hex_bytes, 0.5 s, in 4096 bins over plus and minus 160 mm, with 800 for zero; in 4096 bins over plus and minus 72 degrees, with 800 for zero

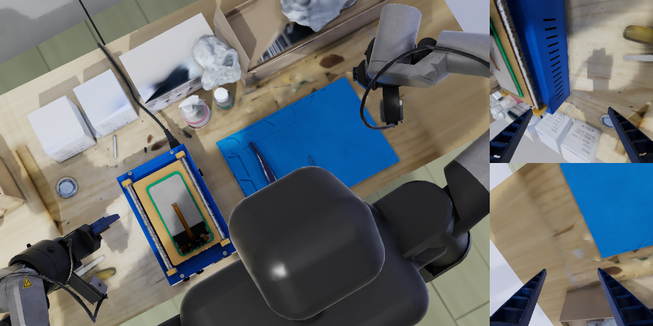R 294 1233 394, 18 98 10, -98 19 -8, 69. L -303 1256 79, 35 84 41, -77 51 -39, 101. Camera 1381, 0 99 17, 100 0 0

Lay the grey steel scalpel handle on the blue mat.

8008008008008008004DC93CA057DC6A1959BE5000
